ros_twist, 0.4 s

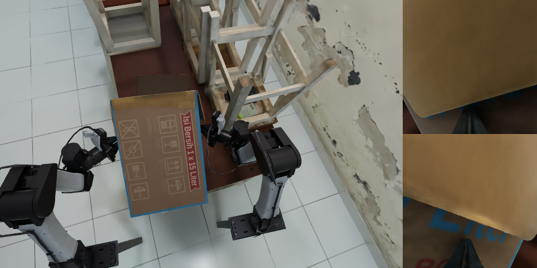R 407 -159 246, 59 78 -20, 72 -62 -32, 0. L 408 157 254, 59 -79 -18, -73 -61 32, 0. Camera 46 -36 1065, 37 -14 -92, -18 -98 7

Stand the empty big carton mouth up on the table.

right_twist: {linear: {x: -0.106, y: -0.003, z: 0.068}, angular: {x: -0.11, y: -0.51, z: 0.47}}
right_gripper: {position: 0.000}
left_twist: {linear: {x: -0.097, y: 0.013, z: 0.053}, angular: {x: 0.12, y: -0.45, z: -0.35}}
left_gripper: {position: 0.000}
